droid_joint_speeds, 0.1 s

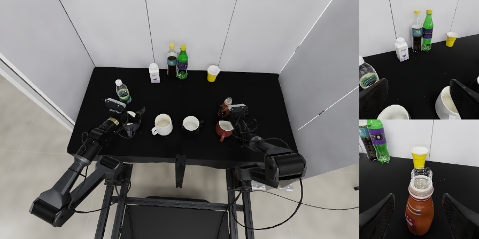R joints 9 74 -14 -1 -36 1, 320 -237 130, 93 19 -32, 20 -98 0, 71. L joints -22 35 -29 -4 20 4, 232 214 232, 85 -35 -39, -37 -93 2, 88. Camera -192 1 934, 47 1 -88, 5 -100 2

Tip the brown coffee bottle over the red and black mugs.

[0.00, 0.30, -0.07, 0.00, -0.23, 0.00, 0.29, 0.00, 0.00, 0.00, 0.00, 0.00, 0.00, 0.11]
